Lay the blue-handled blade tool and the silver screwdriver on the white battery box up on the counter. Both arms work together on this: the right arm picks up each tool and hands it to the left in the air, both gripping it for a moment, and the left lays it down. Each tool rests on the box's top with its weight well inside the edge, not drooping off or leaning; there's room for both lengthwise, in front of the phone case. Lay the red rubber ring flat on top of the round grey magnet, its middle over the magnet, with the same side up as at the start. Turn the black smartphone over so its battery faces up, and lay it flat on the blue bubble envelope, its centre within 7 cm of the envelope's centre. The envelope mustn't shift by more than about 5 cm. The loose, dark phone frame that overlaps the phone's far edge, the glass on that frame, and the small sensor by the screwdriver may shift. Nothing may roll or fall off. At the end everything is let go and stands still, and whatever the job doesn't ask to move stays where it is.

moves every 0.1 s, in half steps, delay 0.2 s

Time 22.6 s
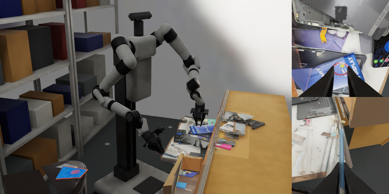C519 R520703608567564462451500413007e428645683 L574692672501600497404501527021e569612746

R526420512499474498494 L466492630504502499500e507478611
R543428527500458500494 L469486628504504499500
R554442533498448501494 L466488628
R557444533497446500494 L467492613504502499500
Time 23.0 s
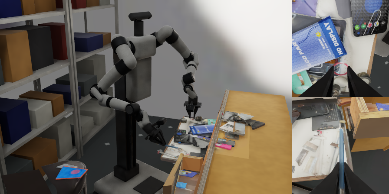C519 R525690612573564475466501406007e425641677 L567689696501600498404501530021e571610767

R558444538497448500494 L471496597
R546454530497458500494 L481512565500502500500e497462544
R537462519497468497494 L486530546e501470520
R523476512499478498494e505470459 L499526527
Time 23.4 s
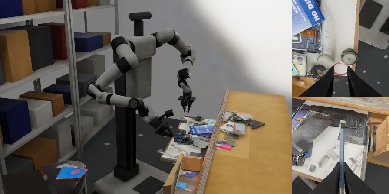C519 R535681618577564501501500400007e424635664 L560690714500600499405500531021e569605782

R514486507498486501494e503474466 L509516511
R507490502498492501494 L503506503
R504492502
hold
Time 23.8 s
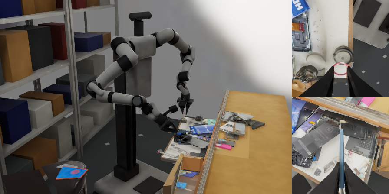C519 R539678620577564508512499401007e425631658 L560695717500600499405500531021e569603784

hold
hold
hold
hold
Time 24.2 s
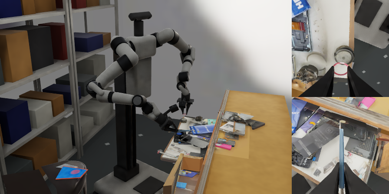C519 R539678620576564509512499401007e425630657 L560695717500600499405501531021e569603784

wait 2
L497516505
L493532511
L493536511
L492530506
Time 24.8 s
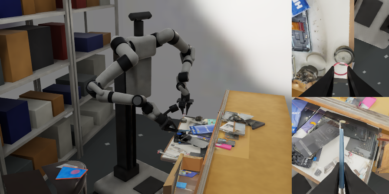C519 R539678620576564509512499401007e425630657 L560697719501600499405501531021e568604784

L496520495
L497516497
L497512497
L497508497
